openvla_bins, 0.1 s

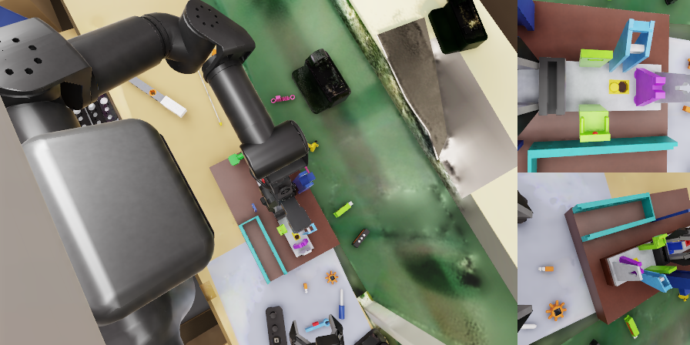R 134 369 769, -9 -43 90, 99 -15 3, 83. L 60 87 875, 12 41 90, -89 46 -9, 33. Camera 973, 0 -18 -98

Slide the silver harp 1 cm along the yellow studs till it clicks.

128 128 128 128 128 128 197 128 127 128 128 128 128 77
